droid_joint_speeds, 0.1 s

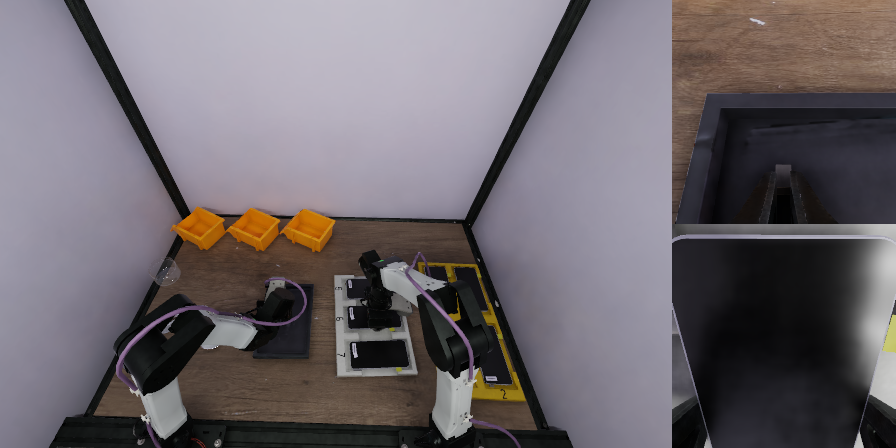R joints 22 112 74 -52 0 109, 321 -173 22, -1 -1 -100, -100 -5 1, 76. L joints -38 107 41 20 -30 -27, 372 133 19, 78 4 -62, 4 -100 -1, 7. Camera -83 -48 859, 69 0 -73, 2 -100 1

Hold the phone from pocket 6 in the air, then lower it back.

[0.12, 0.07, 0.51, -0.45, -0.01, -0.25, 0.60, 0.04, -0.55, -0.17, -0.22, 0.50, 0.48, 0.97]
